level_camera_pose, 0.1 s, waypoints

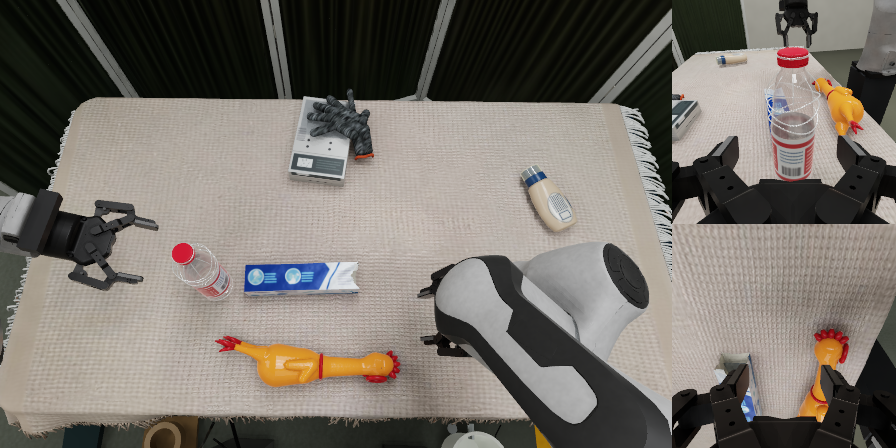R 158 700 115, -41 91 2, 0 3 -100, 62. L -317 680 219, 93 34 -11, -13 3 -99, 85. Camera 844, 1 93 37, 100 -1 0
R540675279459591502500503400062 L421670305593534489487503401085

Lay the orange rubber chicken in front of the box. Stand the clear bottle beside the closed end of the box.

R541674276459591498503500400062 L415665305593534486485501401085
